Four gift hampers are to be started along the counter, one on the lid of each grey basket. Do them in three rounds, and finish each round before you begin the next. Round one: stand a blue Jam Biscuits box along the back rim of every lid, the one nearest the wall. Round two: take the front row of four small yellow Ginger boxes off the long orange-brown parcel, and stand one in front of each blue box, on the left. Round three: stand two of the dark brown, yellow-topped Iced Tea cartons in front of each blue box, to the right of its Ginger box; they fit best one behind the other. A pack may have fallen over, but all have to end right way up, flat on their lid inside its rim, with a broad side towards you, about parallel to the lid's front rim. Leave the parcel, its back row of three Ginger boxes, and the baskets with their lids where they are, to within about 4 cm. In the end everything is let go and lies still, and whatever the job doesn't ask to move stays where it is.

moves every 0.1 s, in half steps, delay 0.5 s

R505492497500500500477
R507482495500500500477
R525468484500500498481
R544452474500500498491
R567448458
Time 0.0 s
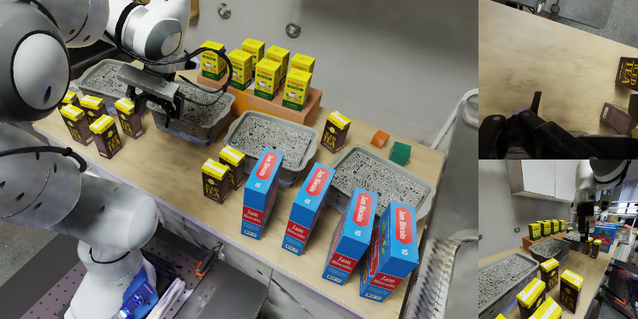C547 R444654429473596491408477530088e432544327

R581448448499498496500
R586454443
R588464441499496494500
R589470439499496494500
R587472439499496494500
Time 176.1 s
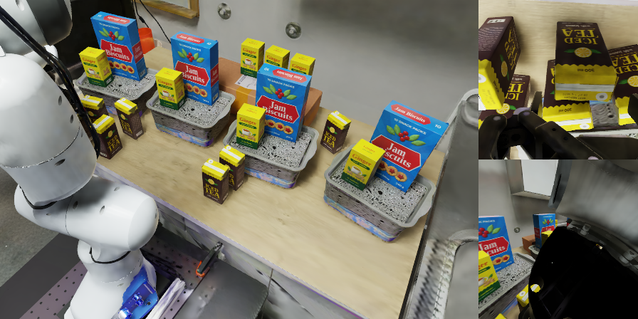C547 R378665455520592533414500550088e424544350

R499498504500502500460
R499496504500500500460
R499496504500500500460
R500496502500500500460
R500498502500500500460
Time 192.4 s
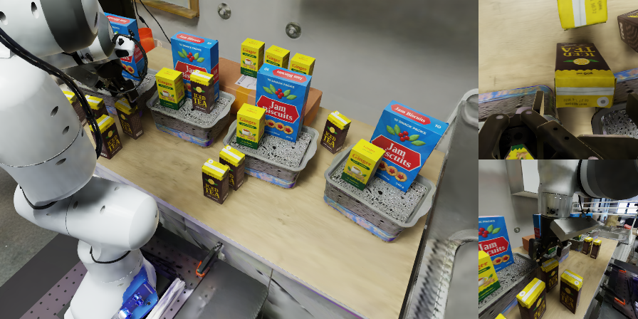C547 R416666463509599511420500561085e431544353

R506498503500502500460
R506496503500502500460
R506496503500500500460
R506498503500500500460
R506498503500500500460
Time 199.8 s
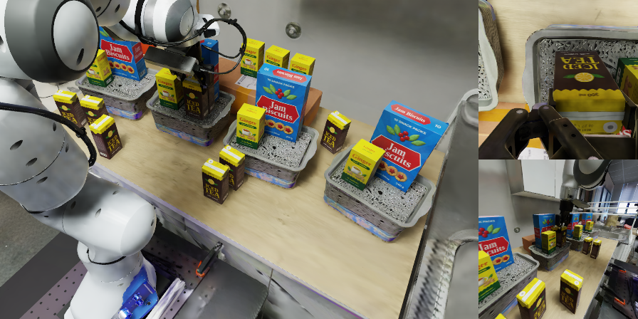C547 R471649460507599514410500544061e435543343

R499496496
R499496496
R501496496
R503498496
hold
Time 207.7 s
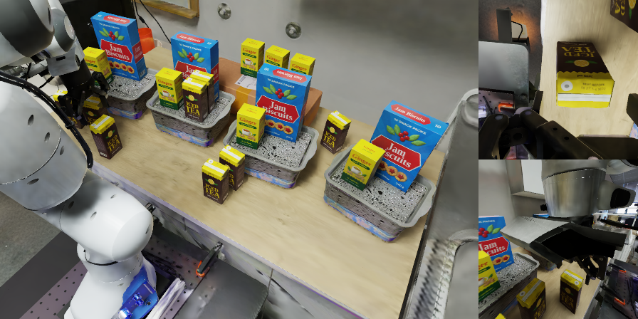C547 R401663442516598491544501590086e421544344

R507516505505496497460
R507510505505496495460
R509508504505496495460
R508508501503496496460
R506508499503498496460
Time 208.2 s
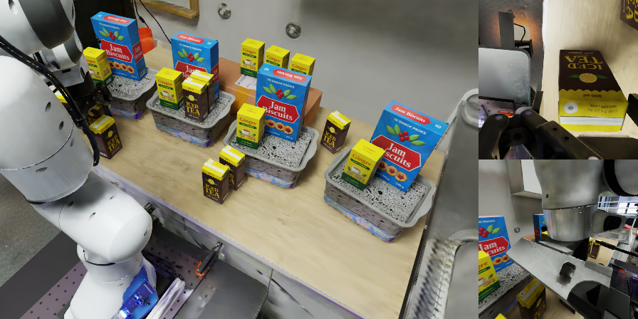C547 R401671441515598490545503589086e424544350

R506508499502498498460
R506508499500498498460
R506508499500498498460
R506508499
R506508499
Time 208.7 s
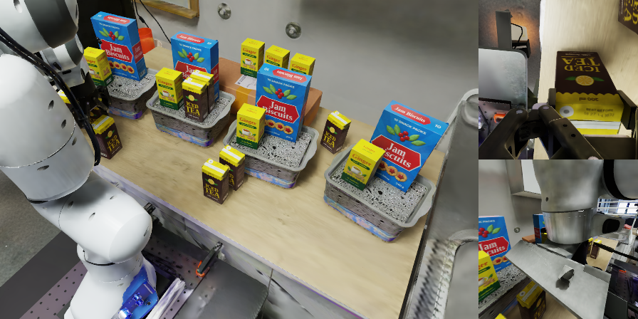C547 R401672442516598491544501590062e425544351

R506508499
R506508499
R509496498
R509484498
R520462494500496498490
R530438491500492498490
R556406482500484498490
R575380471500478498490
R584382465502472498490
R583394459502470498490
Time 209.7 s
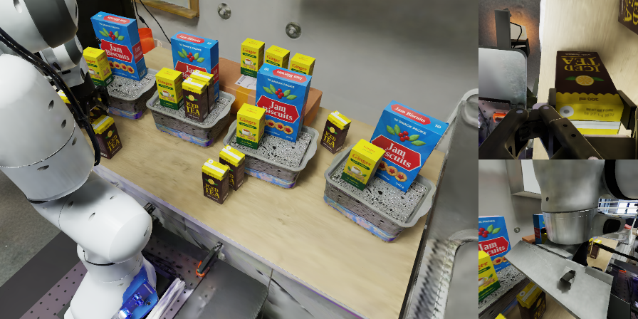C547 R401672442516598491543501590061e424544350

R576414455502470500490
R574430451500470502490
R574440451499470504490
R572446453499470504490
R574448455499470506490
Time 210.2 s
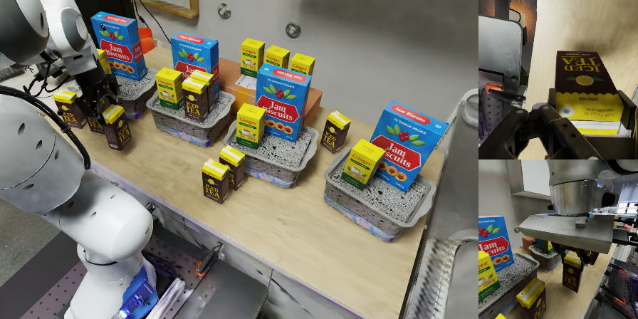C547 R413660441518598491534502594061e419544340

R574450455499468504490
R572452455499468504490
R576452455499466504490
R578454454498466502490
R578454456498466502490
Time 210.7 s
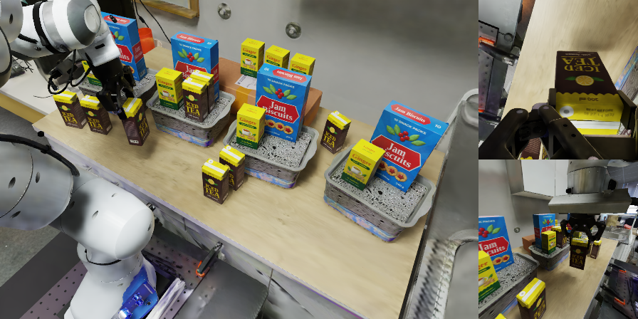C547 R429651436521598494519502598061e415546326

R580456456498466502490
R580456456500464502490
R579456458500466500490
R582456456500466500490
R582458456498466500490
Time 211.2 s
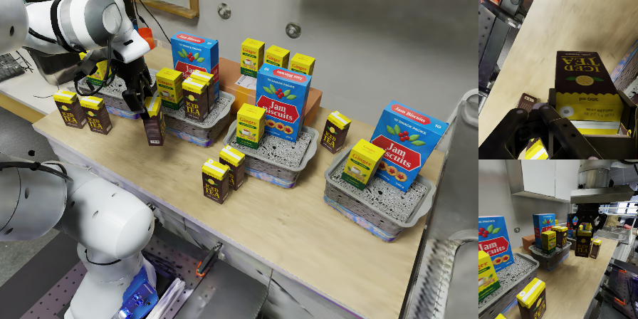C547 R445645430520598496502504600061e415548318

R581460458498466502490
R585462459498466502490
R587462458498466502490
R585464459498466502490
R587468460500466502490
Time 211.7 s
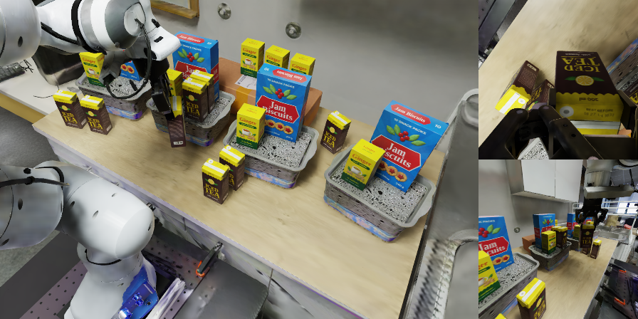C547 R461641425520598498484505599061e415550313

R587470461500466502490
R586470465500466500490
R590472468502466500490
R591474470502466500490
R595474473502466500490
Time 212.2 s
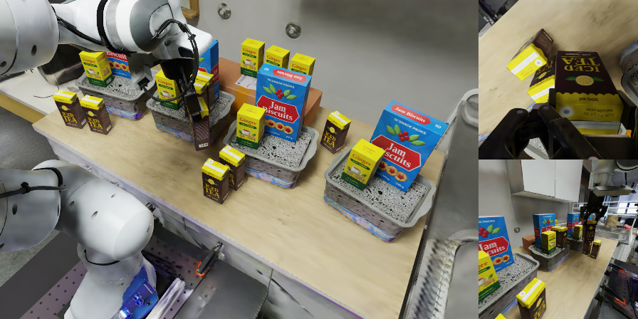C547 R477637418519598499466507594061e416551310

R598476476500464500490
R601480481500464502490e543488510
R603482483500464502490e548484517
R605488492500464502490
R604490499502462502490
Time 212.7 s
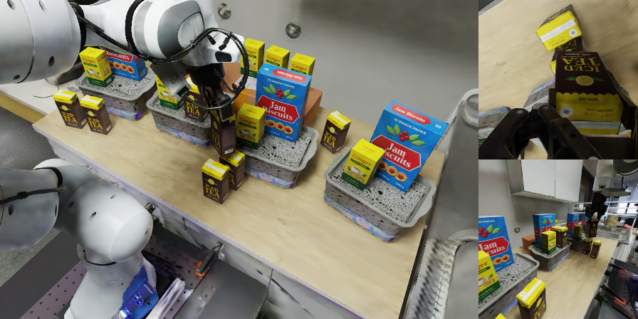C547 R493635411518598502450508586061e418550309

R603494517502462502490
R600498531504460503490
R592504554506458503490
R584508571507458503490
R572510581507462505490
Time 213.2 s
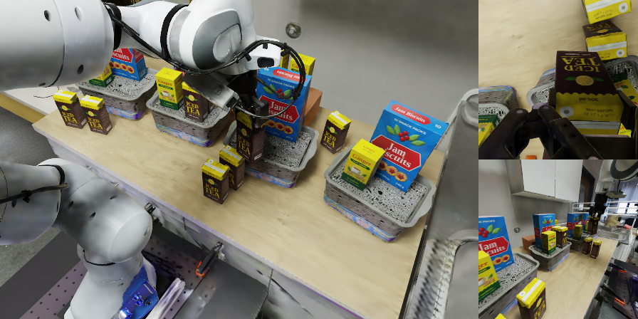C547 R510635405517598505434507575061e424549311

R552502569507472505490
R543502563505476505490
R534502557507480505490
R529502552507482503490
R526500548507484503490
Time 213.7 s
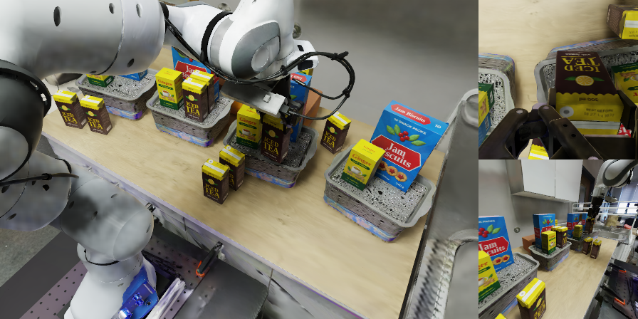C547 R527638409514598510419506559061e434545320

R522498543507486503490
R519494538507488503490
R518492536507490503490
R518490534507490503490
R516490534508490501490
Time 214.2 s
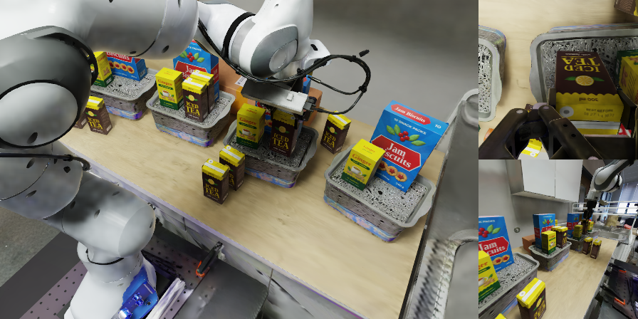C547 R533642417511599512413504549061e442543330

R514488531508492501490
R511488527508492501490
R508486524508494501490
R506484522508494501490
R506482520508496501490
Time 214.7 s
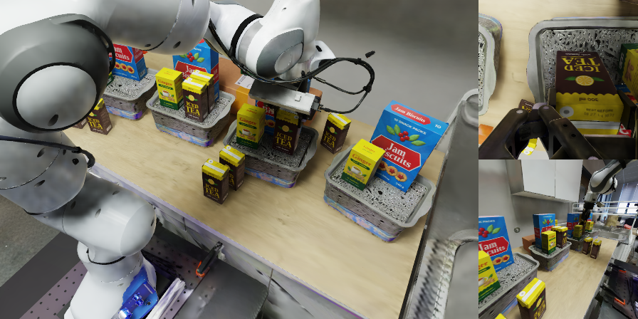C547 R536644421509599514411502545061e445543335

R505482519506496501490
R505482519506496501490
R505482519506496501490
R503484515506496501490
R502488509
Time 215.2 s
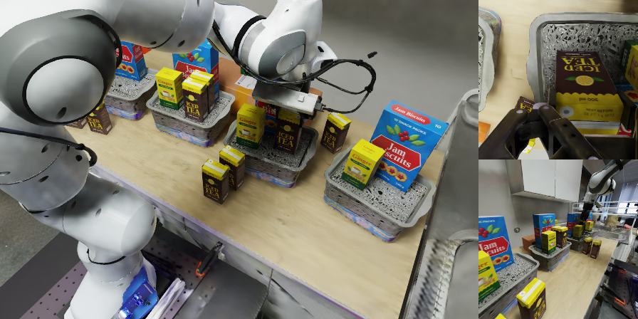C547 R537645422509599514410502543061e446543337

R500494502
R498498500
hold
R496502499
R499504504
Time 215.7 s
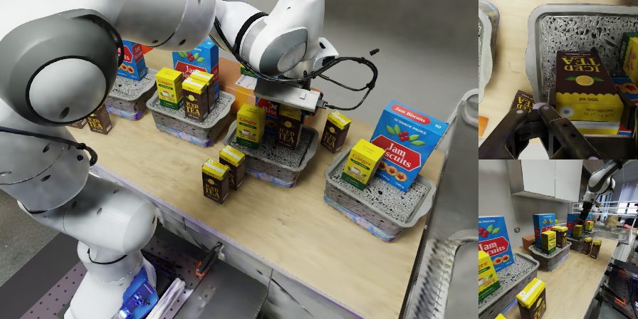C547 R537643425509598517409501542061e447543337

R502508509
R504514509
R505518507
R505520505
R506522503
R506522503
R506522503
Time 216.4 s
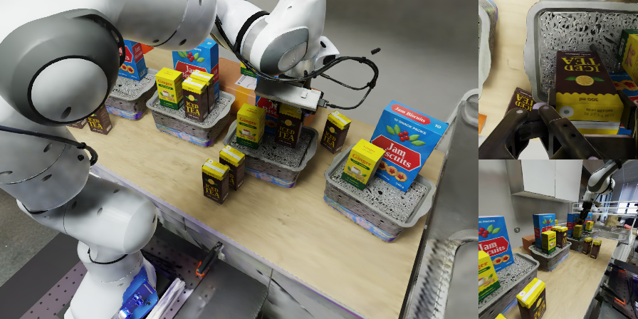C547 R537643426508598518409500542061e447543337

R504518503
R502512500
R500508500
R500506500
R500504500
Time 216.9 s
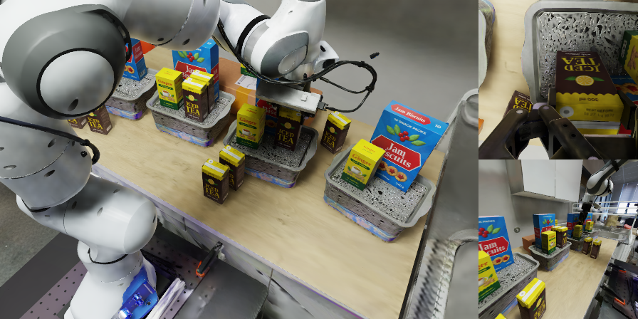C547 R538646426507598517409500541061e448543340

R500504500
R498504500
R496504497
R496502497
hold
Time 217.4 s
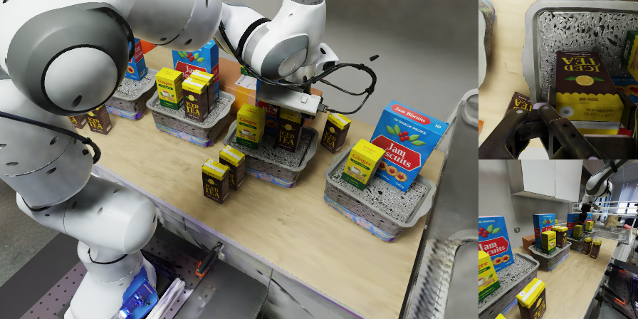C547 R538648426508598516409500542061e448544341

hold
hold
hold
hold
hold
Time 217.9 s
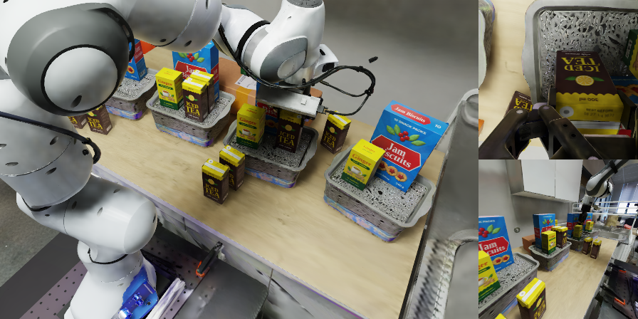C547 R538649427508598517409501542061e448544341

hold
hold
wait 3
R502500500498500500524
R502500500498500500524
R502500500498500500524
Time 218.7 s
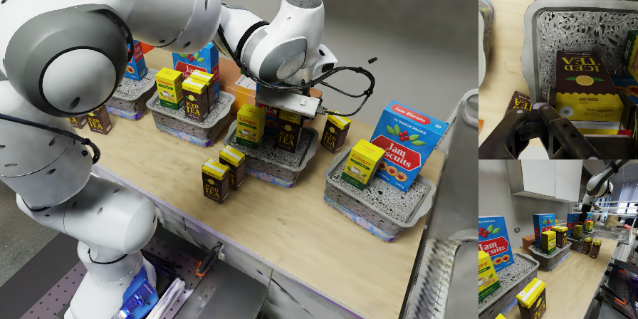C547 R538648426508598518409500542061e448543340

R500500500498500500517
R500504500496500499507
R500506500
R500506498
R500506498
R502506498
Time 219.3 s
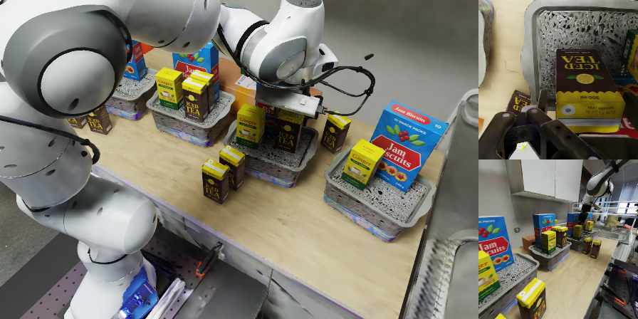C547 R538648426509598518409500542082e448543340

R502506498
R502506498
hold
R502488500
R504474501
R509450496502500502500
R512432490
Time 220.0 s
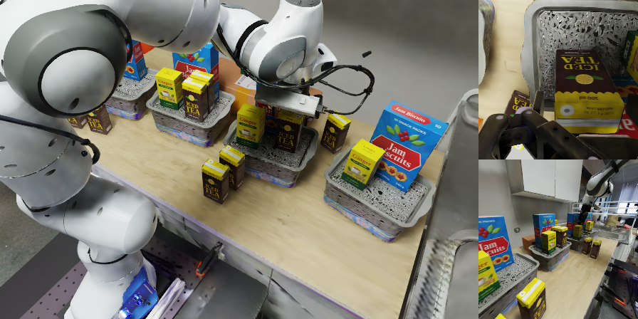C547 R538648426509598517409501541085e448543340

R529426475501498504500
R546426462501496506500
R568440454500494508500
R582456454500494510500
R589468462500496512500
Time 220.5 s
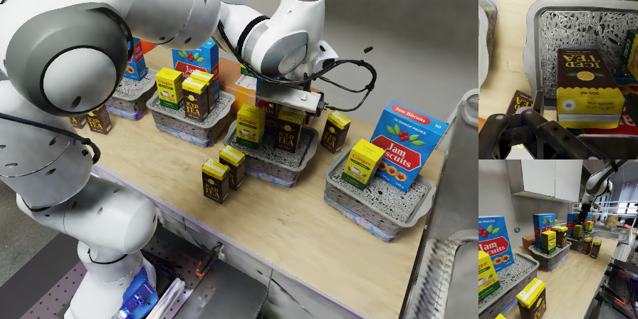C547 R538646427508598516409501541085e448543341

R594484487497502514500
R598494508495506513500
R594508540494514511500
R592520564492518511500
R585528575490522508500
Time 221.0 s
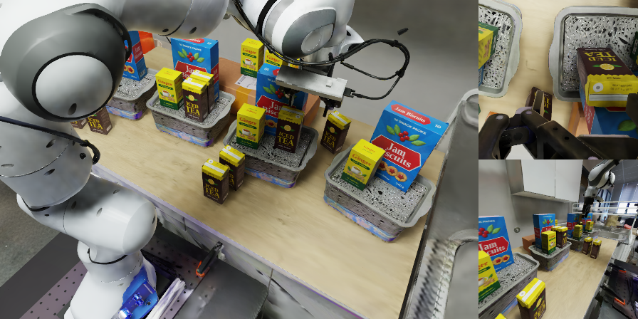C547 R548634419505599514409499541085e450544341

R578536582490526508500
R573542585491528506500
R568544584491528506500
R562548583493530505500
R558552582493530505500
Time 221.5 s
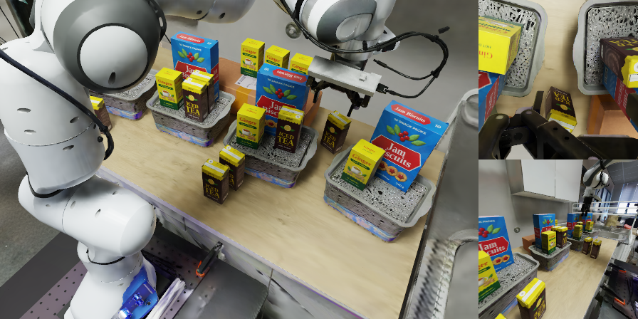C547 R561633420499600510413495549085e458548356

R556554582495530505500
R552560579495528503500
R549560574495526503500
R544556567497522504500
R540548558499520504500
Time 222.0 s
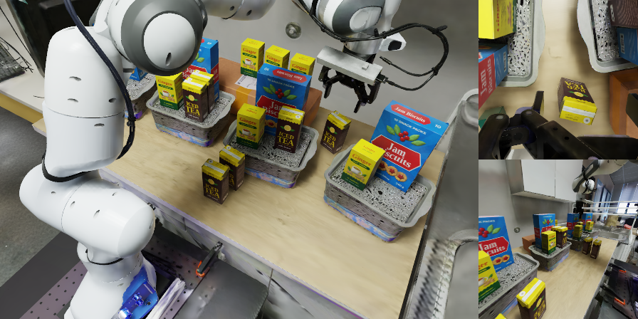C547 R571641434497600501423497563085e468559375

R534540545502514502500
R528534534504510503500
R519528526506508503500
R514522523507506503500
R512518521507506503500
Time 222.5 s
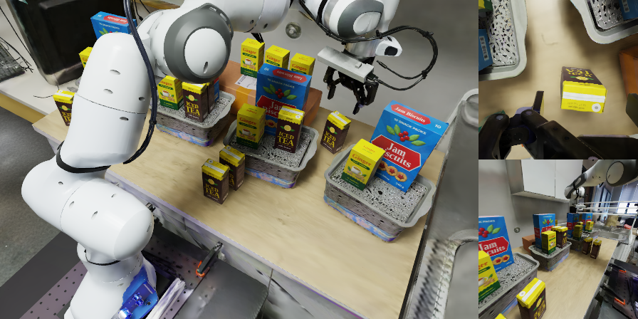C547 R577652446496600495434501575085e477573387

R511516518507504503500
R509516518507504503500
R507512516507504503500
R506512513507504503500
R506510511509502504500
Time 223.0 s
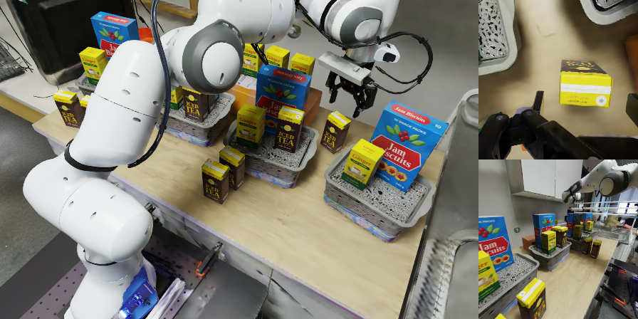C547 R580659450496600492438503579085e482581391

R506506511509502504500
R506504511509502504500
R506502511510502502500
R506500511510502502500
R504500511510502502500
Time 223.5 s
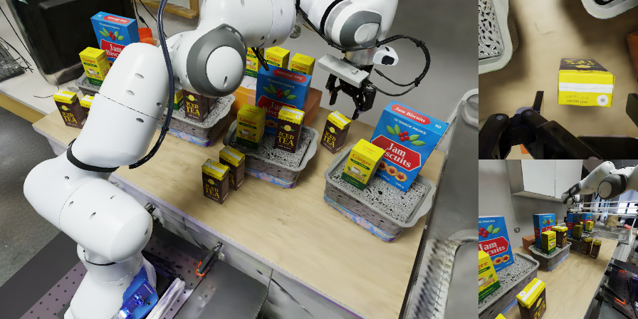C547 R581661451496600491439504579085e483583392

R504500511510500502500
R506500509508500501500
R507500507506500501500
R505500505
R504500503
hold
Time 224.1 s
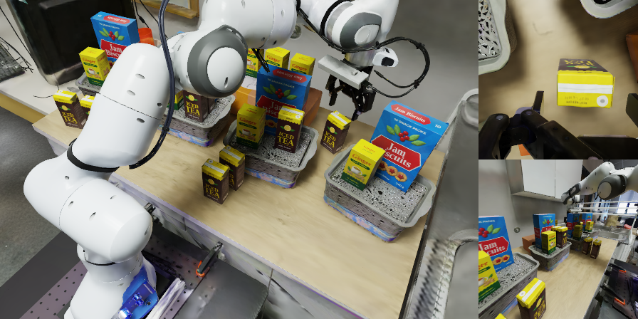C547 R581662451495600492440503580085e483584392

hold
hold
hold
hold
hold
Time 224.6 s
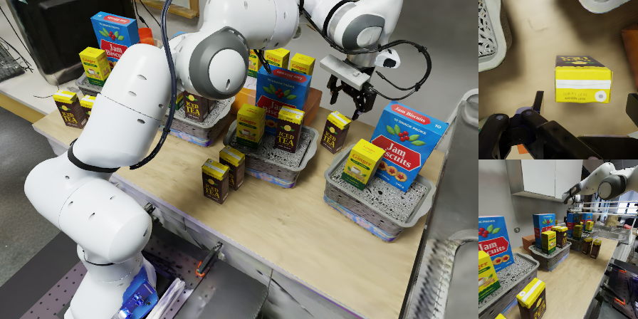C547 R582662452494600496441500581085e484584392

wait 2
R502516498
R502534498
R502552498
R500564498
R496560497
R494550497
R493528497
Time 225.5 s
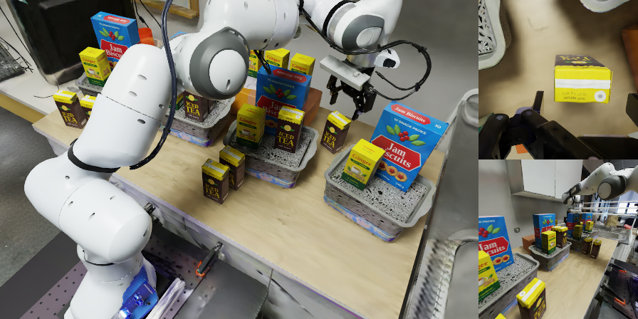C547 R582663452494600496440500580085e484585392

R491512496
R490502498502500502460
R490498498502500502460
R490498498502500502460
R491498496502500502460
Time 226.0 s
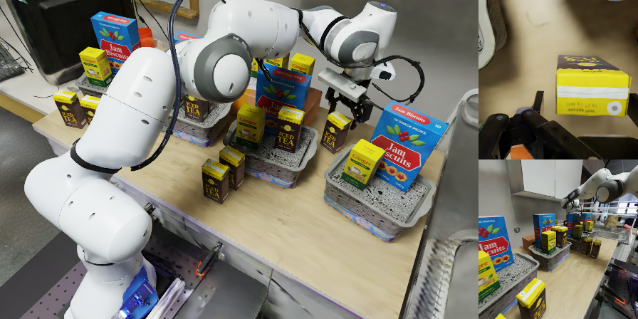C547 R583673453495600494440501580085e485588393

R491498496502500502460
R491500496502500502460
R491500496502500502460
R491500496502500502460
R491500496
